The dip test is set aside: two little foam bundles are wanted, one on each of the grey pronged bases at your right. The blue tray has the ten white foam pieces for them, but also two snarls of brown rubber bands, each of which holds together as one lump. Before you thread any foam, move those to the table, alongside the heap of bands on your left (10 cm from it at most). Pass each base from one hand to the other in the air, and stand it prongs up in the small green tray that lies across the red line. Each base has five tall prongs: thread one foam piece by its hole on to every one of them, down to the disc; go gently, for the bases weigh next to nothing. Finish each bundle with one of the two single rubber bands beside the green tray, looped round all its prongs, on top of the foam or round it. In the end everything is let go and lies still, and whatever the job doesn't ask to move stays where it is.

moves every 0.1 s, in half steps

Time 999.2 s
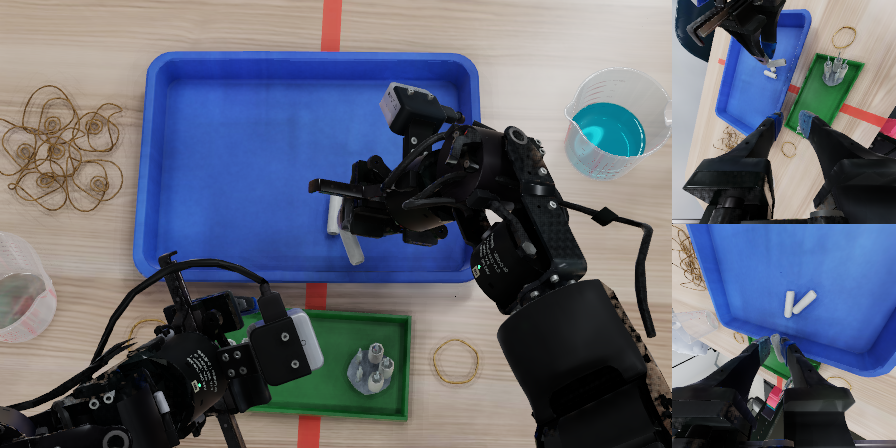C571 R503709319449586510586551500010e544651264 L487694295540574554534543416020e415647251

R497472490488526527500 L524484503533504490500
R496470492490526527500 L526490500531504490500
R495472490490526527500 L524494501530504492500e514518467
R495472490490526529500 L522494503532504492500e516520463
R500500500500500500500 L500500500500500500500
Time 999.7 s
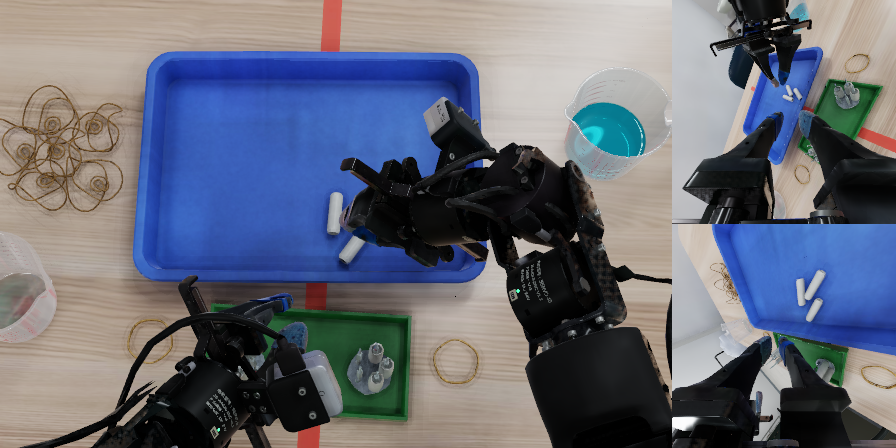C571 R502703317435574515571567477008e546654257 L494691296548553570534562430020e418651245

R500500500500500500500 L500500500500500500500
R492488502498504508500 L509482509514502495500
R494490500500502506500 L502496502
R496494500
R494494500
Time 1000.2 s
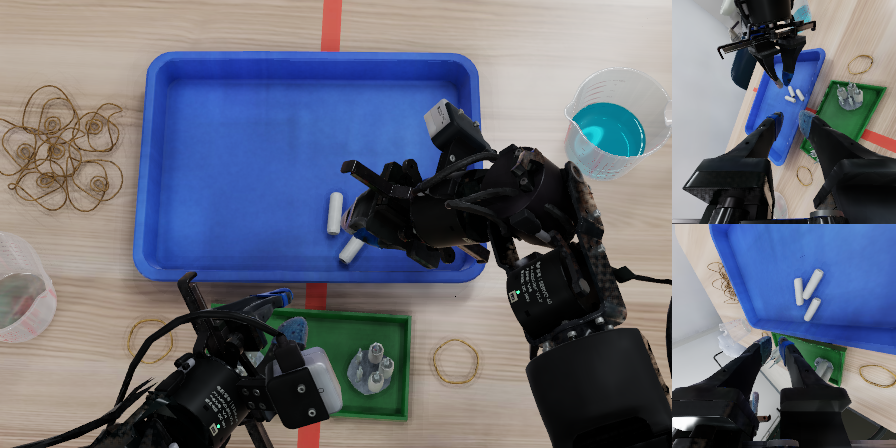C571 R502704317436575515571566476008e546654257 L494690297548551571534563431020e418651245

R496496500
R496496500
R496496500
R498496502
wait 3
R505506512499508490515
R511512523501514478515
R512512531502514472508
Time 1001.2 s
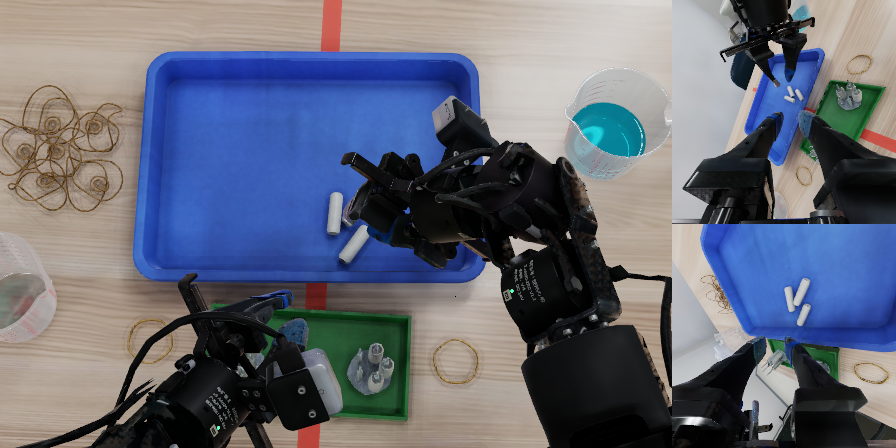C571 R505705320444581519576559470022e545654258 L494690296548552571534563430020e418651245

R508510530502514472500
R508514530502514472500
R508518526500514472500
R507520524500516472500
R507524522500516472500
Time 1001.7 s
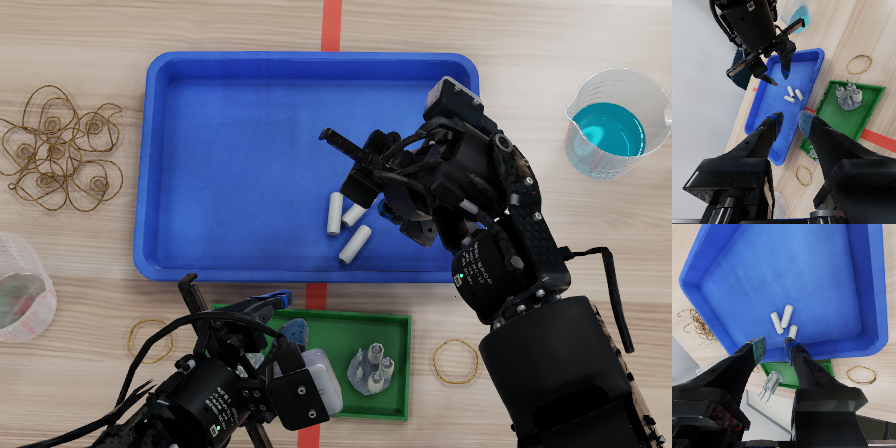C571 R507709326467591525582541460022e541653262 L494690296548552571534563430020e418651245

R503526516500512474500e457500515
R501522512501510476500e459500511
R498518508499510482500
R502510506499506490500
R500508504
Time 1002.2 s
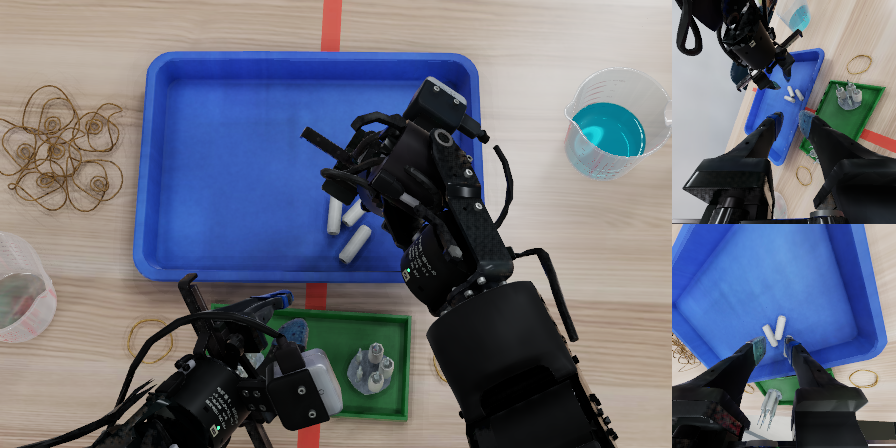C571 R508714328486595527584526453022e533653265 L494690296548552571534563430020e418651245

R500512504
R498514504
R498512504
R498510504
R498504504
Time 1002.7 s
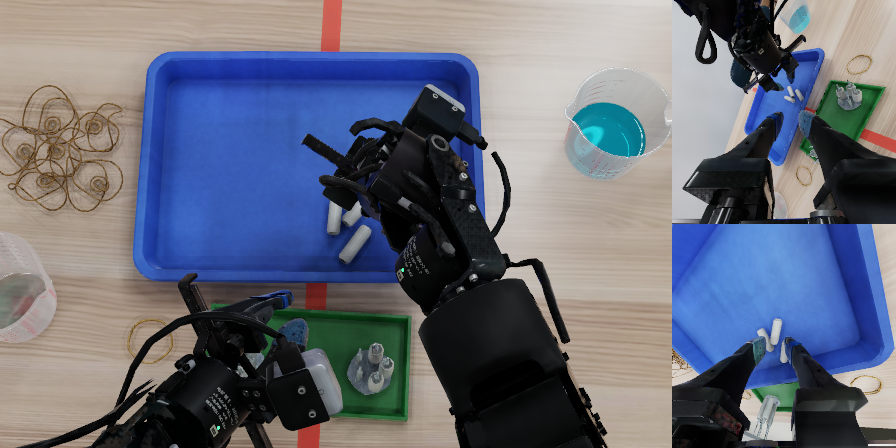C571 R508718328487596526584525452022e531653265 L494690296548552571534563430020e418651245

R498498504
R496498504
R496498504
R496498504
R498498504
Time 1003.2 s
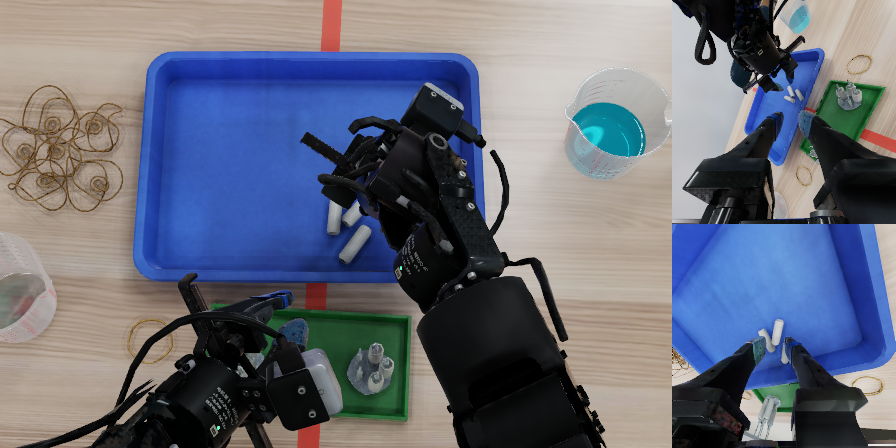C571 R508718329487595527584525452022e531652266 L494690296548552571534563430020e418651245

hold
hold
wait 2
R500504504
R500508508
R503510510
